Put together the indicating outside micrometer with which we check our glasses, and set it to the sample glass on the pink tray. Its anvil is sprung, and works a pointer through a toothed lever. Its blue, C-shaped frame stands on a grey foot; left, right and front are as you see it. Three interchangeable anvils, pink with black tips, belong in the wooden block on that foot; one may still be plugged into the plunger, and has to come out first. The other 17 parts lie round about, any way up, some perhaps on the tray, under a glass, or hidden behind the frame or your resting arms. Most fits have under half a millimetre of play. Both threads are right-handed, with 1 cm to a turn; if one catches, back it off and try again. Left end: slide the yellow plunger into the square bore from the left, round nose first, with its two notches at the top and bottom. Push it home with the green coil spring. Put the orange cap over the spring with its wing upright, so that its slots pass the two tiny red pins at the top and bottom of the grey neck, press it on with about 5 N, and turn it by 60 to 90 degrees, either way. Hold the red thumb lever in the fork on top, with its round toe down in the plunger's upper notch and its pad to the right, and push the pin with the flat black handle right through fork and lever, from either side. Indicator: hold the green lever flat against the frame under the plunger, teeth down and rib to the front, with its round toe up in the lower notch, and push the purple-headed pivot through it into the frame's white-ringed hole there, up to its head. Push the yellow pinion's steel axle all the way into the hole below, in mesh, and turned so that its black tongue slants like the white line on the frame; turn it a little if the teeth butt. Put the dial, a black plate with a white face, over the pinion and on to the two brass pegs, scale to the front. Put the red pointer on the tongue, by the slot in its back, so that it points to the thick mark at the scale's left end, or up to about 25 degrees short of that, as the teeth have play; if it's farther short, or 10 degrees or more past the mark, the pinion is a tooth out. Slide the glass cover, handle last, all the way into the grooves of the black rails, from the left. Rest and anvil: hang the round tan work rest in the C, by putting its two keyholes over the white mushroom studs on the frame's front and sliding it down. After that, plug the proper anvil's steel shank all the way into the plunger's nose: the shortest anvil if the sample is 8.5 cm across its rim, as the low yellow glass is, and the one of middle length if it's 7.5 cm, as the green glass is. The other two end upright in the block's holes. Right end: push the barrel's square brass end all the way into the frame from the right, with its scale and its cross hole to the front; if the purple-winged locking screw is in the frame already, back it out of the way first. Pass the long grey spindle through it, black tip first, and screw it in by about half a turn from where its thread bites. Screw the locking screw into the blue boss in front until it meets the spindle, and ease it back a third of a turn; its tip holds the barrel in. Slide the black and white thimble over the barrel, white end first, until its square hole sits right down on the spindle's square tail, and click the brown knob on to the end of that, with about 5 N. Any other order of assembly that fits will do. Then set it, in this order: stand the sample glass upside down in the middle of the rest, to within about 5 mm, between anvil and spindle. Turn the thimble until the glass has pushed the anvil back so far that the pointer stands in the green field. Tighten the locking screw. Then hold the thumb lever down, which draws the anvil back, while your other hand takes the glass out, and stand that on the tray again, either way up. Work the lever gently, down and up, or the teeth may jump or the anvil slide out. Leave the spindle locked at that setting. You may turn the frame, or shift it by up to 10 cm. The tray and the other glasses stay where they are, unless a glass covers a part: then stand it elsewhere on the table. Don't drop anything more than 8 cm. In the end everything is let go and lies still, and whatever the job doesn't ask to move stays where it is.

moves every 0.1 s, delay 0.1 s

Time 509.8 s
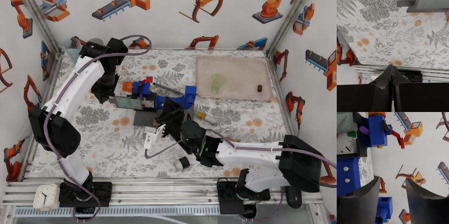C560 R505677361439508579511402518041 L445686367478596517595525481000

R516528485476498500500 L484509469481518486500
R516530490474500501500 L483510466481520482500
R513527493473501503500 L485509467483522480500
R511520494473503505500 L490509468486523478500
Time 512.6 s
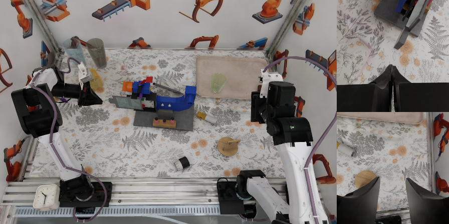C560 R592676353520567572598481491041 L437711383589543516530473408000

R490516511495488515500 L506495503500497491500
R488512511498487514500 L506495503500497491500
R485510512500486512500 L506495502499497491500
R482510513500486512500 L506495501498498491500
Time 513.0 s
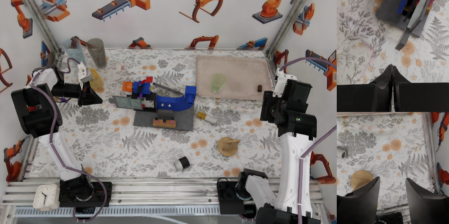C560 R600680353521571567598488482041 L437711383589542517530475408000

R480511514499485511500 L505496500498498491500
R480512513499486511500 L504497499498498493500
R480512513499486510500 L504496498498499495500
R480512513499486510500 L504496497498500497500
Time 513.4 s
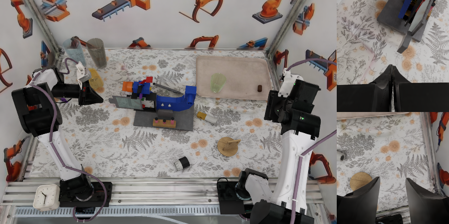C560 R603680353520571567598491480041 L437711384591537519530473408000

R481513513499487510500 L503498496
R479513513499486510500 L502499497
R476512512499485510500 L501501498
R474512512498485510500
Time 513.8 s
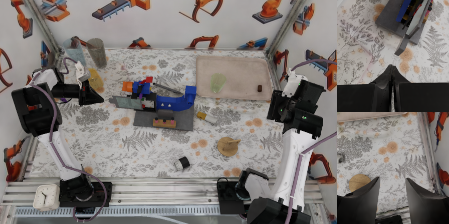C560 R605680354521571568597492478041 L438710384592535519530471409000

R473512512498485509500
R473512512498485509500
R473511511499485509500
R475510510499486508500
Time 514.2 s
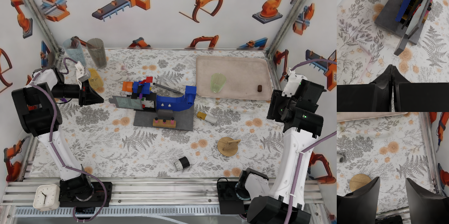C560 R604681354518572567598494481041 L438710384592535519530471409000

R478507507500488507500
R482503505501491506500
R488501503501495504500
R493500502501497503500
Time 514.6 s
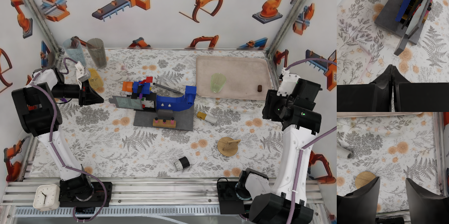C560 R600683356509573568599498489041 L438710384592535519530471409000

R496501501
hold
hold
hold
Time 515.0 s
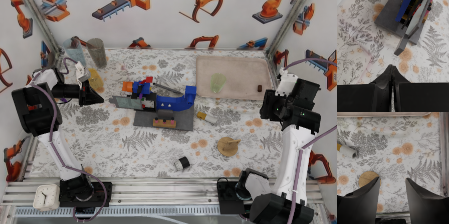C560 R598683356505573568600501492041 L438710384592535519530471409000

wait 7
L502500503501499500500
L504501506501498500500
L509501506
L514501504
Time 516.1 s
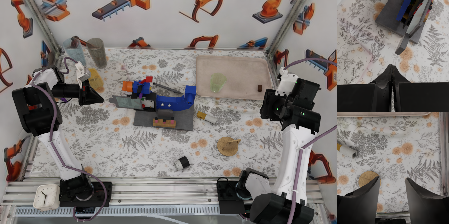C560 R598683357505573569600501492041 L438710384591536519530471409000

L517500500
L517496498502500499500
L513491500504499499500
L511488501505499500500
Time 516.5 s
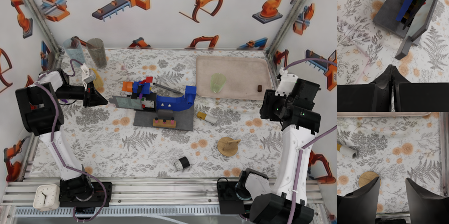C560 R598683357505573569600501492041 L442714384591536518530468410000

L511487501505499499500
L511487501505499499500
L512488499505499499500
L513488498504500499500
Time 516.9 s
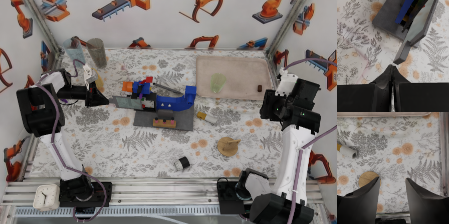C560 R598683357505573569600501492041 L444714384591537518530468410000

L512487499505500499500
L510487500505500499500
L507488499504499499500
L506488500504499498500
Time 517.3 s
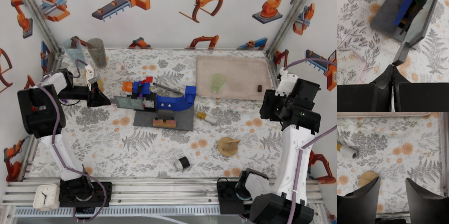C560 R598683357505573569600501491041 L445713383591537518530469410000

L506488499504500498500
L506488500504500498500
L505489500504500498500
L504492501503500498500
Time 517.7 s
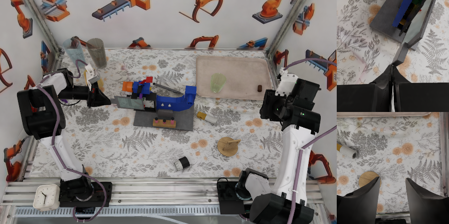C560 R598683357505573569600501491041 L446712383591537518530470410000

L502496501
hold
hold
hold
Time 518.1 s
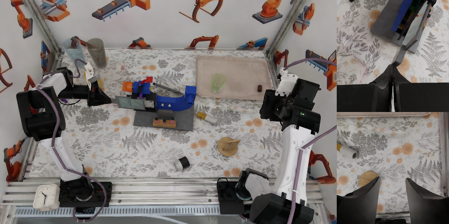C560 R598683357505573569600501491041 L447710383592535519530472409000

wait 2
L501501501
L502501501500499500500
L505500501
L506499500
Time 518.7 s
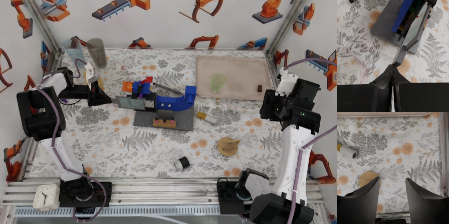C560 R598683357505573569600501491041 L447711383592535519530471409000

L508496499
L509495498
L508496498
L504496500
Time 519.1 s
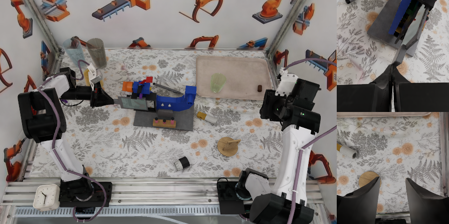C560 R598683356505573569600501491041 L450711382592535519530470409000

L501497501
L499498502
L499498501
L499498501
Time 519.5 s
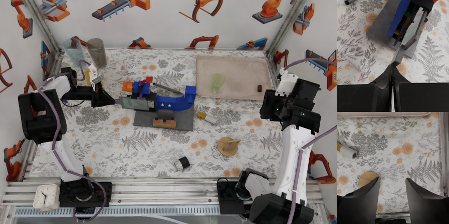C560 R598683356505573569600501491041 L451710382592535519530470409000

L499498501
L499498501
hold
hold
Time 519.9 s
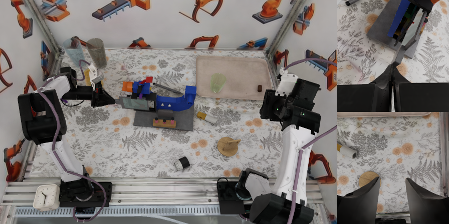C560 R598683356505573569600501491041 L451710383592535520531471409000

hold
L501501502
L503500504
L508500503
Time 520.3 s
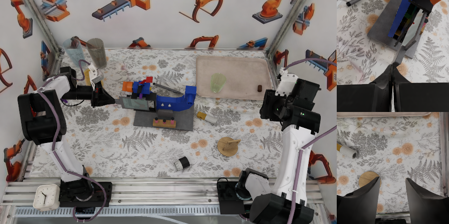C560 R598683356505573569600501491041 L451710383592535520531471409000

L512501501
L511501499
L509500500
L507500502
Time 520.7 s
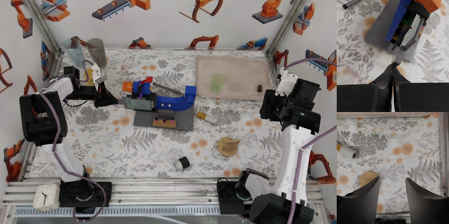C560 R598683356505573569600501491041 L454710382592534519530471409000

L505501503
L506501502
L506501502
L507502500
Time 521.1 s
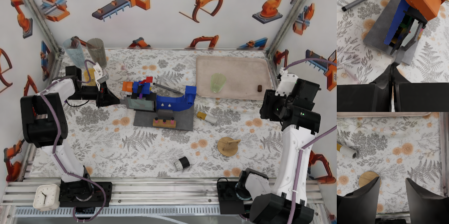C560 R598683356505573569600501491041 L457709382592534520530471409000

L508501499
L506502500500501502500
L505502500
L505502500
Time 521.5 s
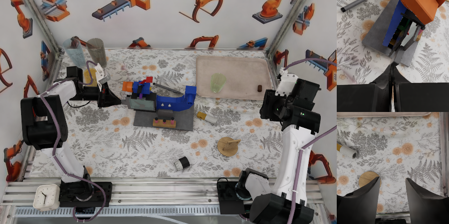C560 R598683356505573569600501491041 L457709382592534521531471409000

L505501500
L505501500
L505502500
L505501500
L505500500
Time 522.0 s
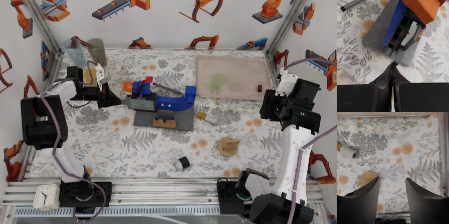C560 R598683356505573569600501491041 L457710382591536520531471409000

L505500500
L504499500
L504499499
L504499499
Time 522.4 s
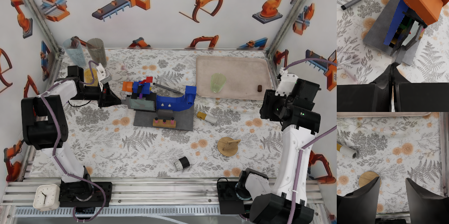C560 R598683356505573569600501491041 L458710382590537520532473409000

L504498499
L504498499
R493507493497500501540 L500499495499502497500
R485514486494501502540 L497499491499503497500
R475521479492499502540 L488497490498502499500
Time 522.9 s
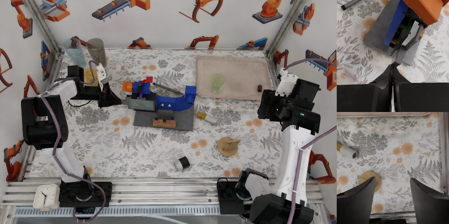C560 R598684356505573568600501491068 L458710382590538520531473409000

R470526474490497502516 L479495491497501500500
R473526473489497502509 L474496491496499500500
R476528470488496501500 L471491494498493505500
R478531468488496500500 L468486495499488509500
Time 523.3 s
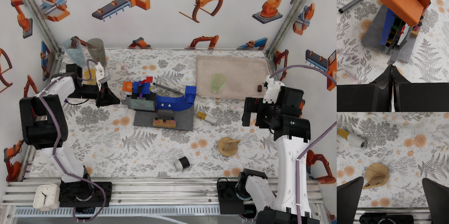C560 R589689351501576565600501498095 L456707380591538517528475407000

R480530468489496500500 L470482497501487512500
R482532470489495499500 L473473490504485514536
R483534473490495498500 L475473484505482515536
R485533476490495498500 L476479484504482514526
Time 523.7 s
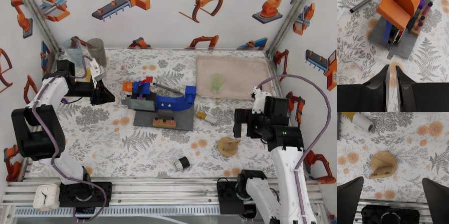C560 R581697344496580560600501506095 L453698378586544525536482409022

R488537481491494498500 L477481488506481512500
R491540487491494497500 L477485493507481510500
R491545490492492497500 L477487492507480509500
R492532496495493497500 L478490498507483507500
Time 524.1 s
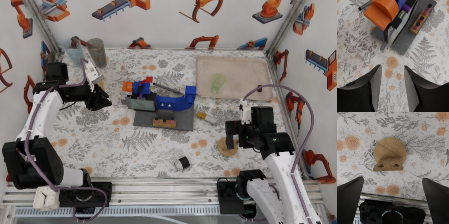C560 R576710337492585552599500514095 L451688370579548538548491413035

R496518500498496498500 L481483498510479506500
R499508501 L483479496513476504500
R501506501 L489473497515472502500
R501505499 L494465503518470501500
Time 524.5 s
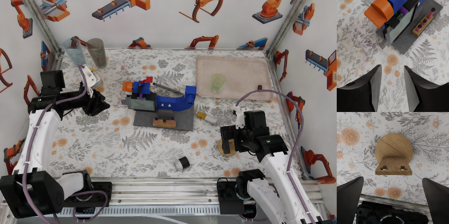C560 R575716336491586549598500519095 L451682364571547552559500419035

R501503499 L501465516518469497500
R501502499 L504467526517466494500
R501502498 L495475531513469494500
R501503498 L495473538513469492500
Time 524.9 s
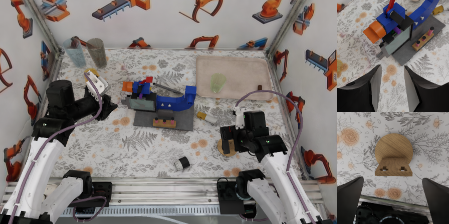C560 R575716337491586550598500519095 L462673360564537568570509429035

R501502498 L497469542515469489500
R501502498 L506467540516472488500
R501502498 L509465536515473483500
R500502498 L508462533514473479500
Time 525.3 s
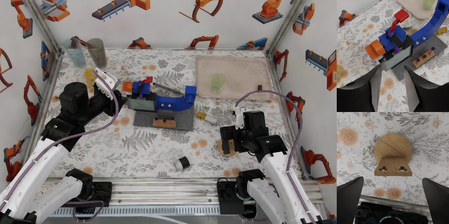C560 R575716336491586550598499519095 L469668364558528577578508438035

L501467529512475480500
L501464523512476477500
L501461520512476474500
L498467518510479477500
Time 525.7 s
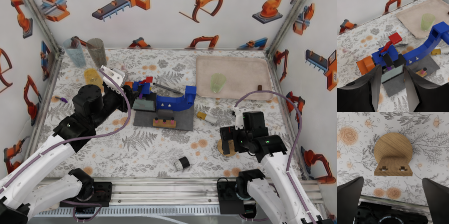C560 R575717336491587549598499519095 L478663366554516583584499446035

L496473515508482480500
L494478513507484483500
L497482509506487484500
L496485510505488486500
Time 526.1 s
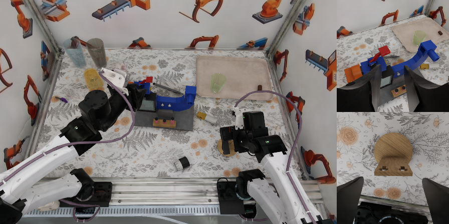C560 R575717336491587549598499519095 L485658364552506585585489449035

L493486512504488488500
L492486513504488489500
L491487513504488490500
L491487512505488490500
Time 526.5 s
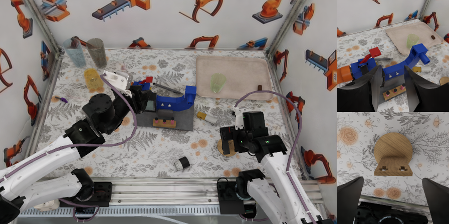C560 R575717336491587549598499519095 L489658362552504585584483449035

L491487512505489490500
L490487512504489490500
L488489514504488491500
L486490515504488492500
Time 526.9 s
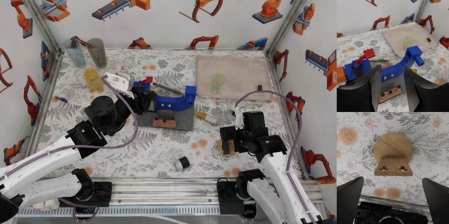C560 R575717336491587549598499519095 L491656361553501585584480449035

L485491516504488493500
L484492517504489493500
L484492516503489494500
L484493516503489494500
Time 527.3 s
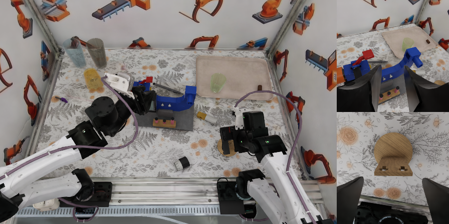C560 R575717336491587549598499519095 L491656361552500585584480449035

L486491514503490494500
L488491511503492495500
L491490508503495496500
L496492504503497497500
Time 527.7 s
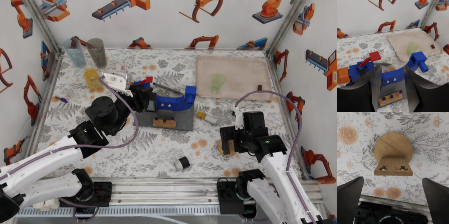C560 R575717336491587549598499519095 L488656364546498589587478455035

L498495501
L501499500
L502501499
L502502499
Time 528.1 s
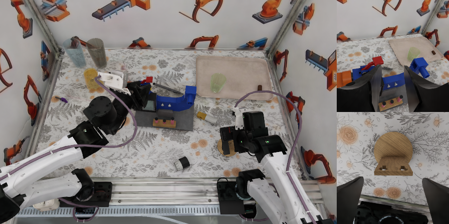C560 R575717336491587549598499519095 L487654365543494590587476457035

L502502499
L501502499
L501502499
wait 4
R499501506501500501475
R499503511503501501475
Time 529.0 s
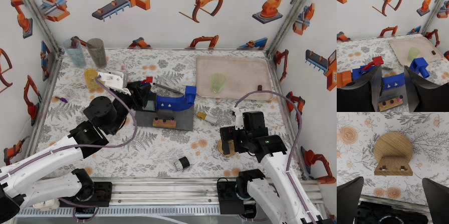C560 R575717336491587549598499519091 L487654365543495590587476457035

R498508514504501501485
R498510517507501502500
R498505517507502502500
R498503515506501502500
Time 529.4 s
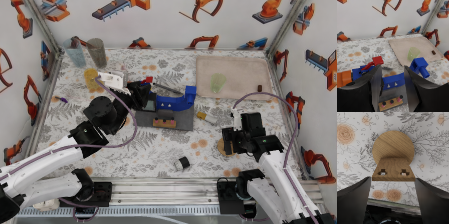C560 R575721336492588547598499519071 L487654365543495590587476457035

R498502514505501501500
R498503512504501501500
R498503511503501501500
R499502513504502501500
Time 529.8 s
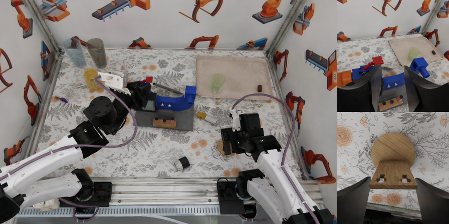C560 R575724337492588546598499519071 L487654365543495590587476457035

R499503512503502501500
R499505511502501501500
R499505510501501501500
R499502510503501501500
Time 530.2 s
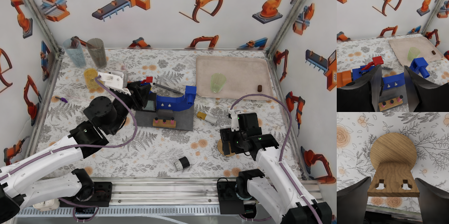C560 R575727337492590544598499519071 L487654365543495590587476457035

R499498511504501501500
R499496510505501501500
R499495511505501501500
R499495510505501501500
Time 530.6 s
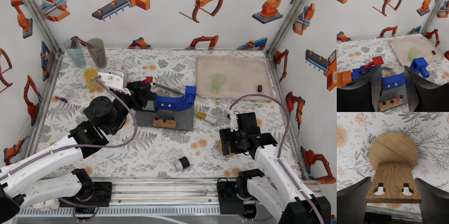C560 R575728337493591542598499519071 L487654365543495590587476457035

R499495510505501501500
R499496508504501501500
R499497506503501501500
R500498504
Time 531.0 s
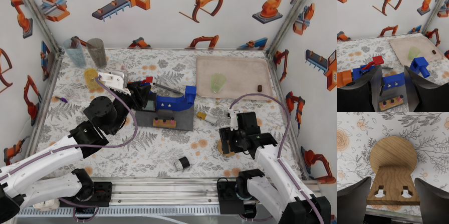C560 R574727339492589544598499519071 L487654365543495590587477457035

R500498502
hold
hold
R500499500500500500460
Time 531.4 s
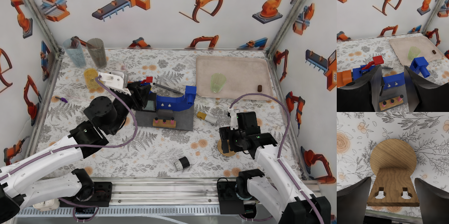C560 R574727340492589545598499519071 L487654365543495590587477457035

R500499500500500500460
R500499500500500500460
R500499500500500500460
R500499500500500500460
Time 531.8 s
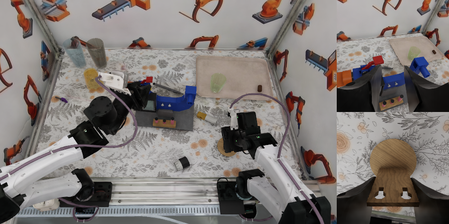C560 R574727340492589545598499519054 L487654365543495590587477457035

R500499500500500500460
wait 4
R501495495498500500490
R502492490495500499490
R498478495497504502490
R494466503500509506490
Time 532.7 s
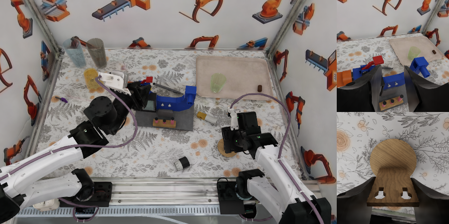C560 R574725339492589544598500518054 L487654365543495590587477457035

R493469505501509506490
R489470508502509508490
R487471509501510509490
R484466513503511511490
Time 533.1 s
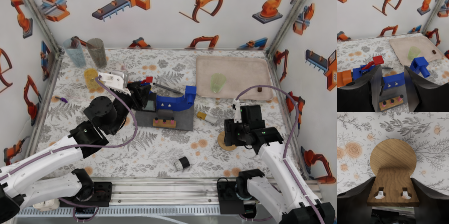C560 R573716342491587549599505509054 L487654365543495590587477457035

R486475510502507508490
R484476509501507509490
R482474510501508511490
R480467513502509512490
